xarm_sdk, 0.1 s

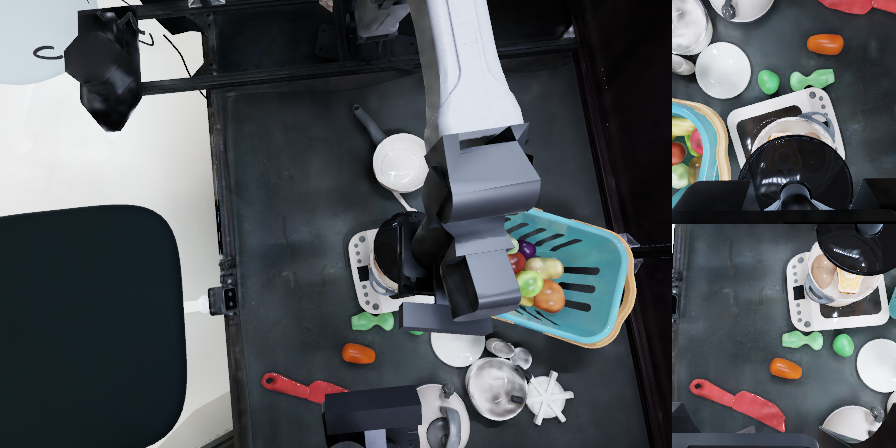R -104 -177 179, 2 44 -90, 100 -3 1, 56. L 2 48 169, -7 -31 -95, -98 20 1, 25. Camera -119 31 704, 1 11 -99, 99 -14 0
right.set_servo_cartesian([-104.0, -177.4, 179.1, 179.3, -26.2, 88.4])
right.set_gripper_position(642)
left.set_servo_cartesian([2.2, 48.2, 169.4, 179.7, -18.2, -101.6])
left.set_gripper_position(285)

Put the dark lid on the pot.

right.set_servo_cartesian([-104.0, -177.4, 179.0, 179.3, -26.2, 88.4])
right.set_gripper_position(636)
left.set_servo_cartesian([0.9, 41.6, 163.8, 179.7, -18.5, -101.5])
left.set_gripper_position(228)
